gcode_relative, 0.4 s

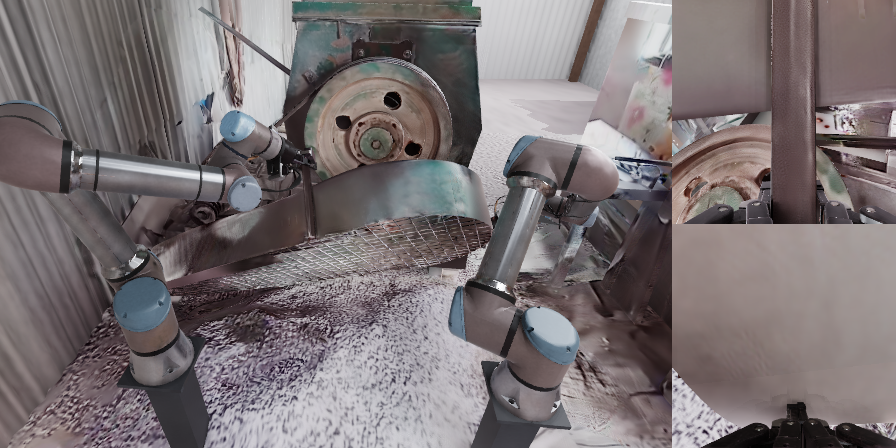R 612 -396 524, -15 92 -36, 87 30 39, 0. L 463 133 860, 64 -46 -62, 23 88 -41, 33. Camera -596 -49 1368, 83 8 -55, 9 -100 1

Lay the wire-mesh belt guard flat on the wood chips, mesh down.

T1 G91 G1 X3.0 Y0.3 Z-22.3 A0.3 B0.8 C0.3 S0.0
T2 G91 G1 X4.2 Y-6.5 Z-12.3 A1.2 B0.2 C-0.2 S0.0
